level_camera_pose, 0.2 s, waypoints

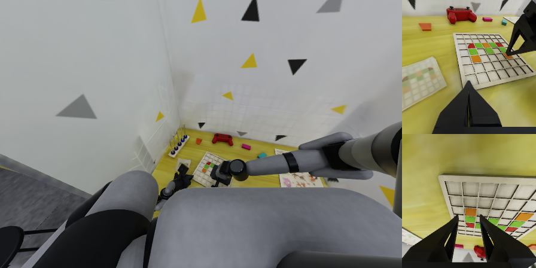R 117 626 255, 18 98 11, -87 10 47, 43. L -53 643 275, 64 50 58, 72 -14 -68, 0. Base. Camera 664, 0 72 69, 100 0 0
R529657314518598511413510547043 L487661319564550558572486432000 B500500500

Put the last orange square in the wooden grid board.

R532651314507600505412504547062 L487659317564552557572484433000
